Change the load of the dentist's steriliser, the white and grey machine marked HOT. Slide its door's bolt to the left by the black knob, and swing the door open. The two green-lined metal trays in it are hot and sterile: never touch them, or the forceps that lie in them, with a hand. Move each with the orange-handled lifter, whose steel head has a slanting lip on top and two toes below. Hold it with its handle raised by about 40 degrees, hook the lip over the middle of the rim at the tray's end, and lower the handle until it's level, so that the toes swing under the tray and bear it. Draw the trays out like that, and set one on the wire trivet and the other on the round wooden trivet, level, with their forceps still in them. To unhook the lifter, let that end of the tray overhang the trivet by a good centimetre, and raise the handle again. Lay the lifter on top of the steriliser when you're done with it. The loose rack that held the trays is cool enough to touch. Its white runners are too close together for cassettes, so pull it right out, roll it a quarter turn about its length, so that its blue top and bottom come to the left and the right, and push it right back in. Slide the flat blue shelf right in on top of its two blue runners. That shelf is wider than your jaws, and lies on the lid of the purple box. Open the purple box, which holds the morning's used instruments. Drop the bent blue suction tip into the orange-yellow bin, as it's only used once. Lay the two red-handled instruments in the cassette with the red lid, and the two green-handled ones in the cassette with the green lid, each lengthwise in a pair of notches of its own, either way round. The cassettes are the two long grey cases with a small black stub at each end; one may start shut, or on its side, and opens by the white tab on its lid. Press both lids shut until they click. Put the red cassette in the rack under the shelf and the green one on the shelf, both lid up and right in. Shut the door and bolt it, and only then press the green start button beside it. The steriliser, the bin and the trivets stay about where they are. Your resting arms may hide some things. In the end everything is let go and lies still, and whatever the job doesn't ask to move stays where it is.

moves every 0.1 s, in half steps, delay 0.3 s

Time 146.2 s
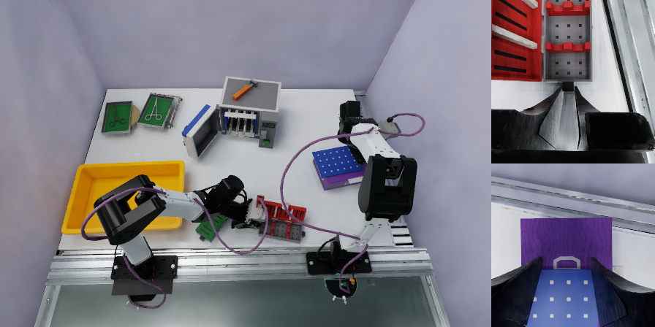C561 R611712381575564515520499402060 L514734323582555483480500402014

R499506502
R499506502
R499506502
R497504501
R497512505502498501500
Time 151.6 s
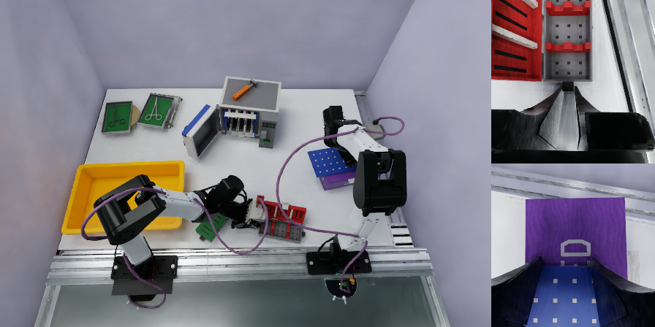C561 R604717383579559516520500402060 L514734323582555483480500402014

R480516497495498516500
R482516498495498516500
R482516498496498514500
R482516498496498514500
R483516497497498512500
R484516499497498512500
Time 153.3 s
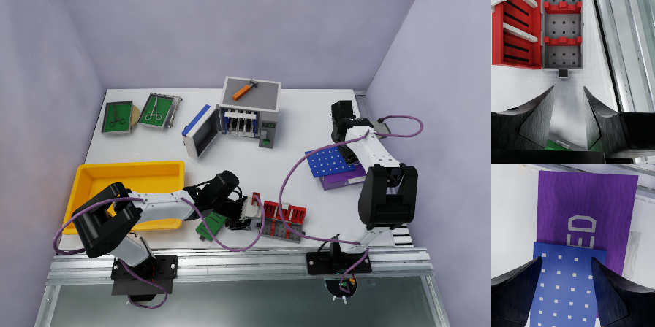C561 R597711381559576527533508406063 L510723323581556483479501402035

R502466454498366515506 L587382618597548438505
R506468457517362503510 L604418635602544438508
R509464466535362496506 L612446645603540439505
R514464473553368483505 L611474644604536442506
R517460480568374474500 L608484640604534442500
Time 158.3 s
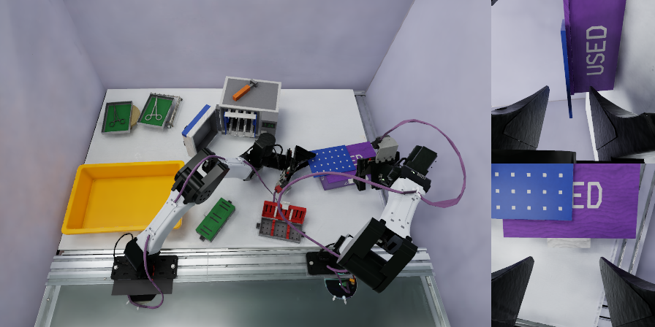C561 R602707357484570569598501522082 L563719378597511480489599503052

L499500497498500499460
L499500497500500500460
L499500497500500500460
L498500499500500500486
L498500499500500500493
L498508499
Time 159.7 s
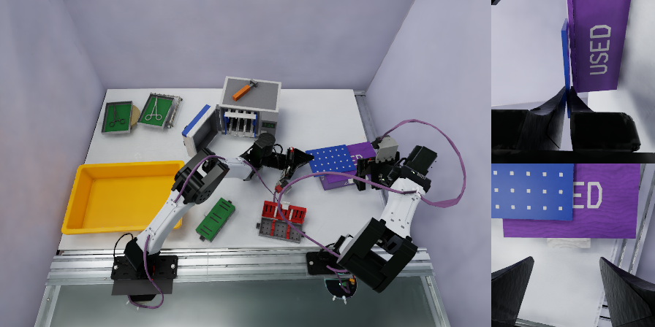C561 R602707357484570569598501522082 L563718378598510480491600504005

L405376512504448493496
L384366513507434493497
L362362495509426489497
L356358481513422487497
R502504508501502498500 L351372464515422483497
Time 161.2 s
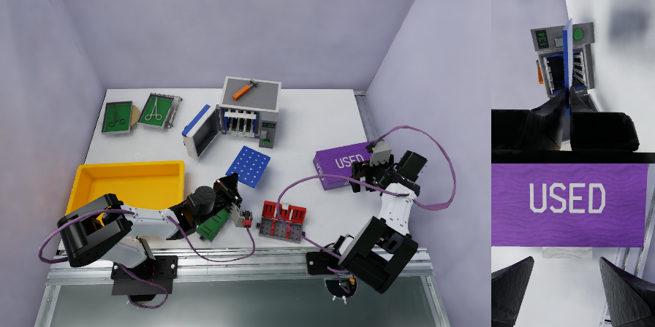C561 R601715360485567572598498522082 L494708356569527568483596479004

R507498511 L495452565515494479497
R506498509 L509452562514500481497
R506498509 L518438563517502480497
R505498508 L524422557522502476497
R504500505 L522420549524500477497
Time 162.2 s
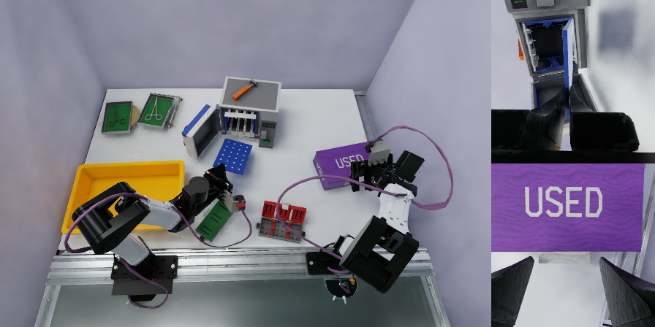C561 R602715362487567573598495521082 L486713369560528575487596475004

L514428523522502480497
L513430520520500482497
L512442515518500486497
L507460507514500490497
L503474502510500495497
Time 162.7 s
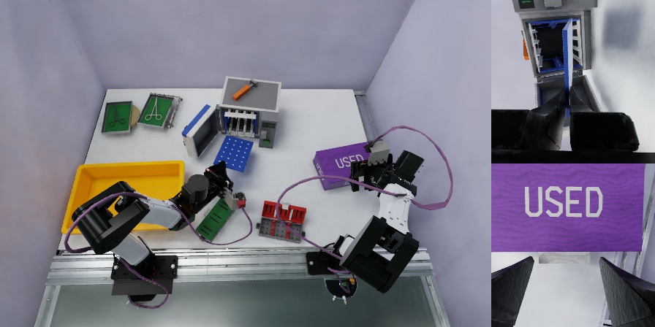C561 R601715362487567573598496521082 L487710371561524576490597477004

L500486500507500497497
L500496500
hold
L499506497
L499510497
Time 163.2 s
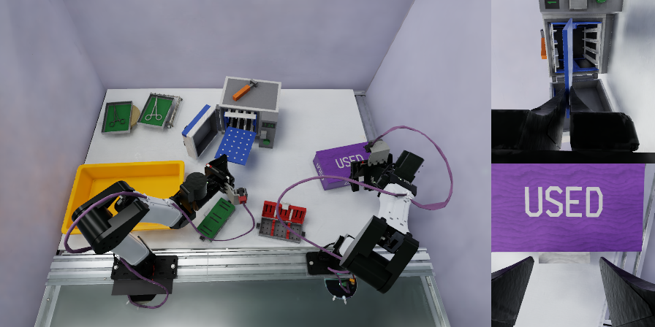C561 R601715362487567573598496521082 L488703372562515577496599484004

L499510497
L499510497
L498510499
L499510497
L499508497
L499506497
L499506497
L499506497
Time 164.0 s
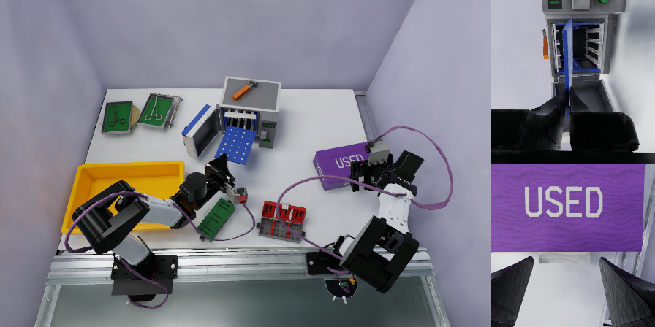C561 R601715362487567573598496521082 L488703372562514577496599485004

L499506497
L499506497
L499506497
L498506499
L498506499
L498506499
L498504499
L498504499
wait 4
R500506500496500502500 L501500506500502500497
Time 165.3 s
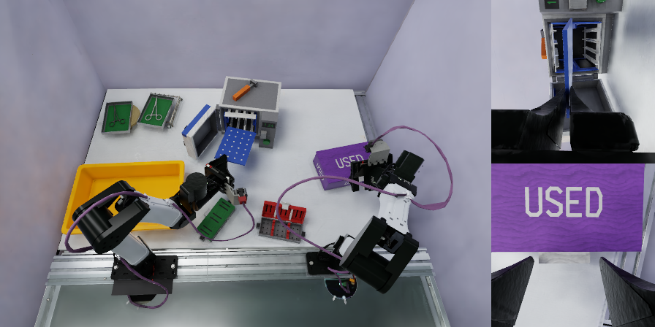C561 R601715362487567573598496521082 L488704372562515577495599484004

R498512499495500504500 L503500511497502501497
R497520498491500506500 L503502521
R497528498489500507500 L503500530496502502497
R497530498489500507500 L503490537
R497526498489500507500 L504476540502500497497
R500518500492500505500 L507472530506500494497
R500512500493500503500 L508476521505500496497
R502508501 L507480516
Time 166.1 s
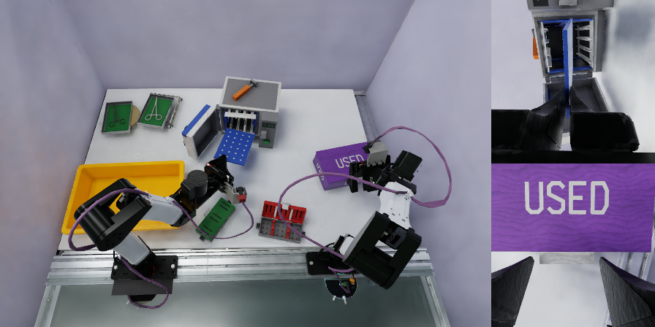C561 R601718361485570570598499522083 L487706375561520577493598480004

R502504501 L507476516505502496497
R503504502 L507474516506502494497
R503504502 L507474516506502494497
R503502502 L505476515505500496497
R505500503 L502486508
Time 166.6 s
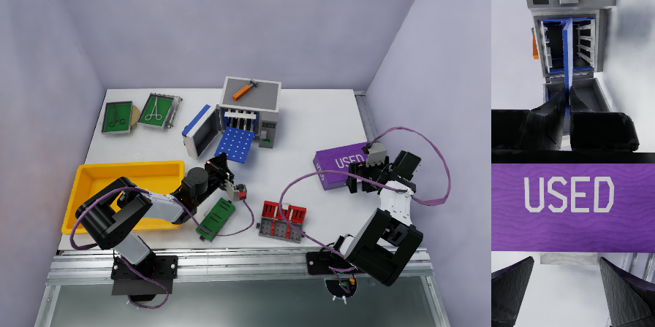C561 R600720361484571569598501522083 L487706376561520577493598480004

R505496503 L501494503
R505494503
R507494504
R505494503
R504494505
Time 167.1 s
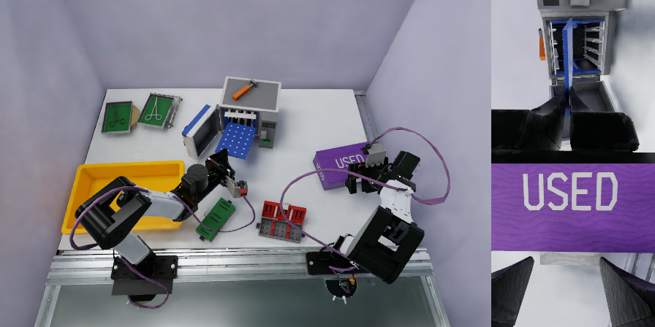C561 R600721360483572568598503522083 L488703378562517577495598482004

R503496502
hold
hold
hold
hold
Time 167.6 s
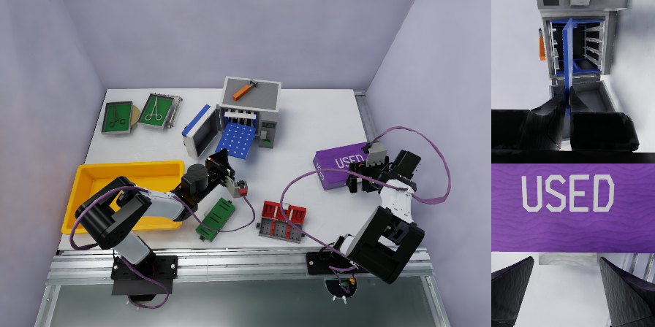C561 R600720361484571568598502522083 L488703378562517577495598482004

L496502500
L490502501500502500497
L482502506498498499497
L476500509498494499497
L483500508500486500497
L489500507501480498497
L500500507501478498497
L511500509502478497497
L516500512503478495497
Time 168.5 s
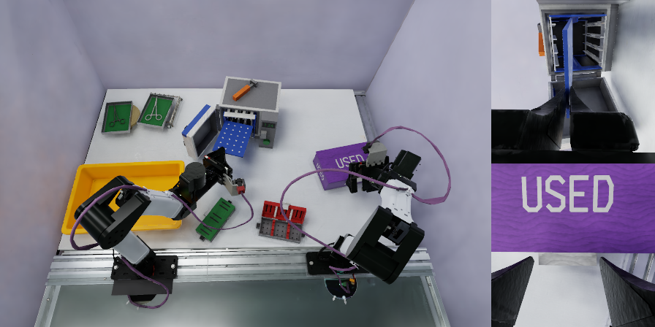C561 R601720361484571568598502522083 L486703380560517578495598482004

L517500511505482492497
L520500505505486492497
L521500504503490492497
L515494502503494492497
L511490502504494490497
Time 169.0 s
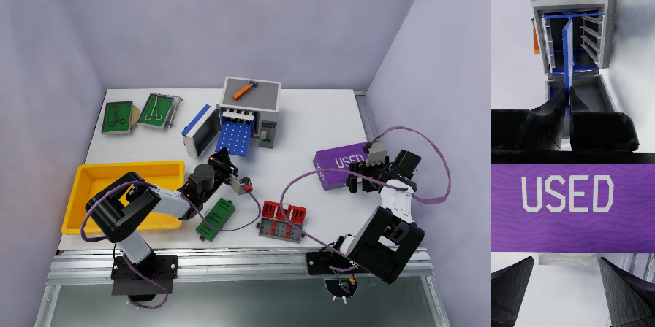C561 R601720361484571568598502522083 L488706381553519583493598482004

L506490501504496490497
L507490500504496490497
L504488500503496492497
L506488499501496491497
L504488500503496492497
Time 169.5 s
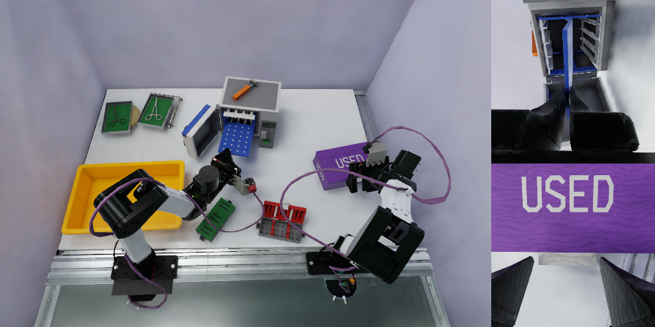C561 R601720361484571568598502522083 L490707381552518584494598483004

L504490500501496494497
L502494501
hold
hold
L501504498
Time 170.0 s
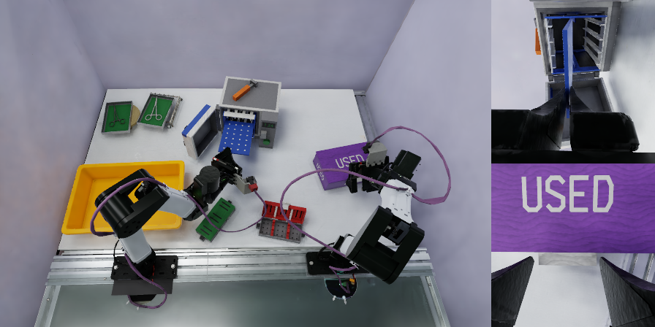C561 R601720361484571568598502522083 L490705381550515585497599484004

L501504498
L501504498
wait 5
L504504505502502501497
L507504511503504499497
L510506525507506497497
L516500536510506495497
L514504553511506497497
L510510563509506501497
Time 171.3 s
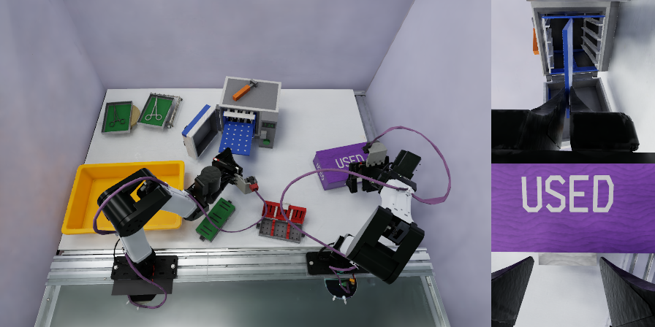C561 R601720361484571568598502522083 L491707382550515585498599484004

L511510570508508503497
L511508570508508503497
L511508570509506501497
L509508569509506501497
L506508563511506502497
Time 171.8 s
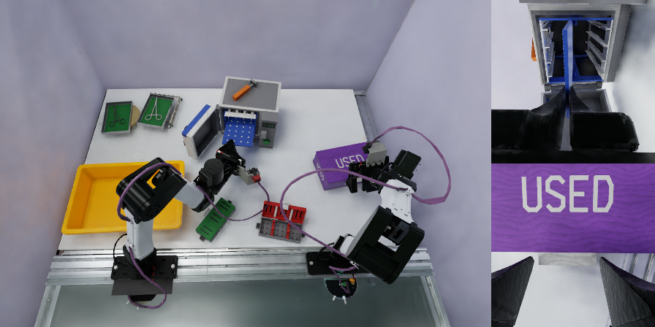C561 R601720361484571568598502522083 L493708393550510586499599489004

L505508557511506502497
L501508543508504503497
L499508535
L497506520
L497504512
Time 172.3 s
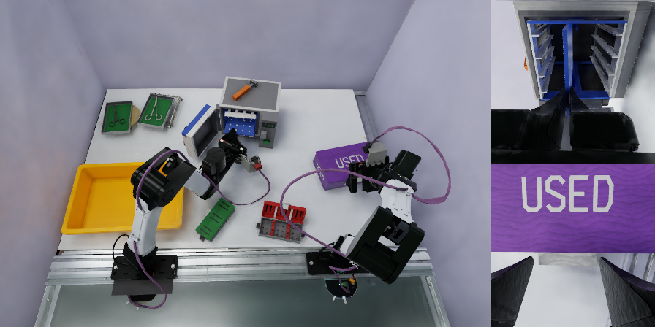C561 R601720361484571568598502522083 L495710405550505586500600494004

L496504507
L497504505
L497504505
L497504505
L497502505
L498502503
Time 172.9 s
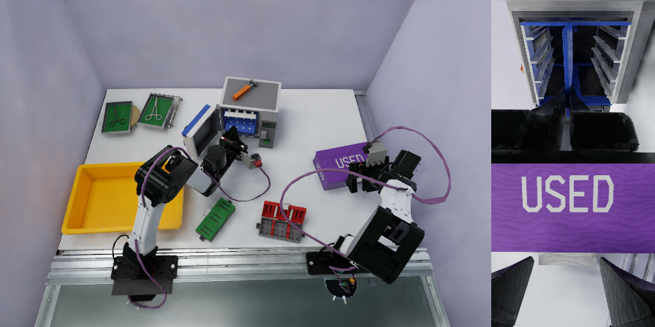C561 R601720361484571568598502522083 L495711408550504586500600495004

hold
hold
hold
hold
R500500500500500500495 L500502500500498500531
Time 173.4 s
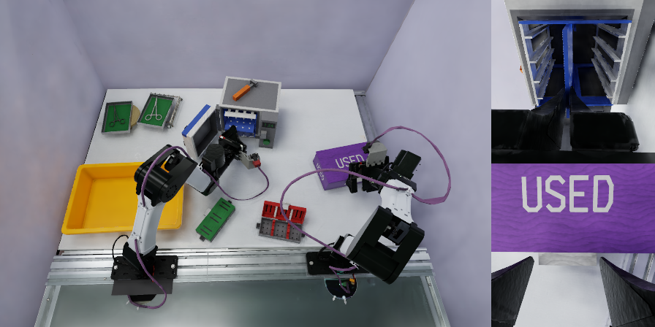C561 R601720361484571568598502522083 L494711409551504586499600496004

R500500500500500500495 L500502500500498500531
R500500500500500500494 L500502500500498500526
R500500500500500500494
R500500500500500500494
R500500500500500500494
R498500499502500501494
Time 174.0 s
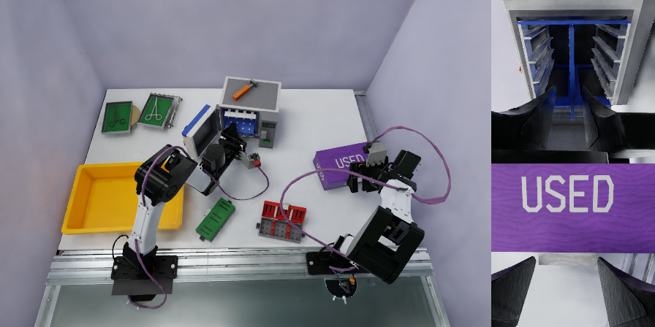C561 R601720361484571568598502522075 L495711409551504586499600496034

R497500501502500501494
R496500500501500503494
R496500500501500503495
R496500500501500503495
R494494499501500503507 L492496486
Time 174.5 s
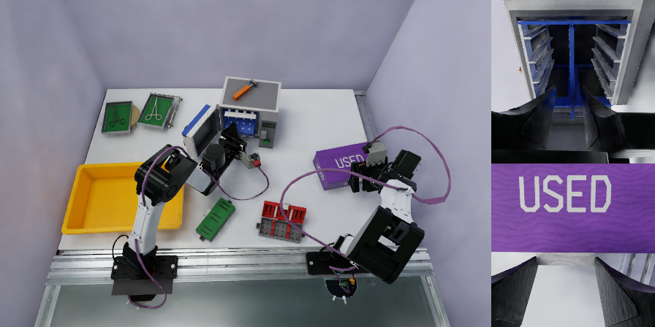C561 R601720361484572568598501522070 L495711409551504586499600496034

R493488496498500503500 L484492473501500498500
R492474495 L471490449498500496500
R491460492494500506500 L462486429494500494500
R489442495494502506500 L468494407470498491505
R488430500491502506500 L478500395448496485505
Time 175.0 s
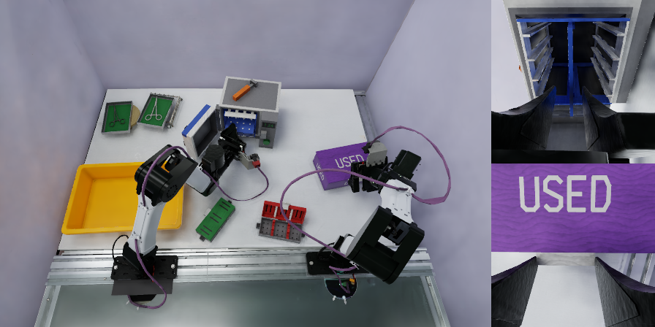C561 R601720361484572568598501522070 L493713408551505586499600495034

R488420511491504504500 L487520365421492479511
R487414520489506503500 L485550342397486481508
R489418533486506500500 L474568329384478482514
R489428540481508500500 L465576321376470484509
R490442550477508500500 L455582319374460488516
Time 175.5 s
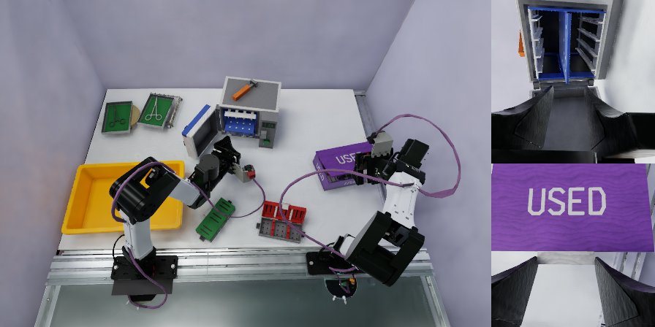C561 R600707363484572568598502521070 L490710390552519583505597475043

R489446559478508498500 L454572321373452489511
R487452570479508499500 L453558332376442491518
R485458578480506497500 L450548342379434493511
R483470584480506497500 L447548354384426501516
R483480588482506496500 L447548361388424506509
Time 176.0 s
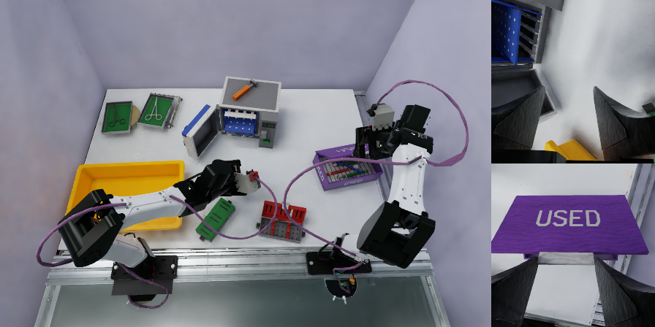C561 R598692374485577562598502522070 L492712362550558565524562426065

R484494587483506497500 L447550377396420516506
R483504584486504496500 L442548389401420523500
R486514571488504497500 L444538411418426527500
R488518561489504495500 L445524433435434525500
R492520547492502495500 L455514458454450521500
